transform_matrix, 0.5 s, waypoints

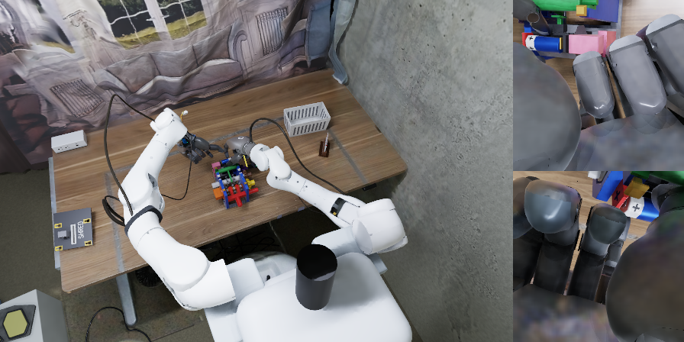R 602 3 105, 7 31 -95, -97 24 1, 25, tips -49 -147 231, -46 -181 230, -8 -128 156, 13 -124 144, 20 -139 139. L 597 55 158, -58 -58 -56, 46 33 -82, 93, tips -70 123 226, -70 230 222, -16 144 139, 0 148 130, 17 150 127. Camera -195 170 1238, 52 -19 -83, -34 -94 0
right matrix: -0.233 -0.970 0.066 0.602 -0.921 0.242 0.306 0.003 -0.313 0.010 -0.950 0.105; gripper: 0.025; thumb: -0.049 -0.147 0.231; index: -0.046 -0.181 0.230; middle: -0.008 -0.128 0.156; ring: 0.013 -0.124 0.144; little: 0.020 -0.139 0.139
left matrix: -0.668 0.462 -0.583 0.597 0.740 0.332 -0.585 0.055 -0.076 -0.823 -0.564 0.158; gripper: 0.093; thumb: -0.070 0.123 0.226; index: -0.070 0.230 0.222; middle: -0.016 0.144 0.139; ring: 0.000 0.148 0.130; little: 0.017 0.150 0.127

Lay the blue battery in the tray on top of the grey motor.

right matrix: -0.229 -0.972 0.057 0.595 -0.922 0.235 0.307 0.003 -0.312 0.018 -0.950 0.122; gripper: 0.028; index: -0.046 -0.180 0.230
left matrix: -0.668 0.461 -0.584 0.597 0.740 0.332 -0.585 0.055 -0.076 -0.823 -0.563 0.157; gripper: 0.095; index: -0.069 0.230 0.222
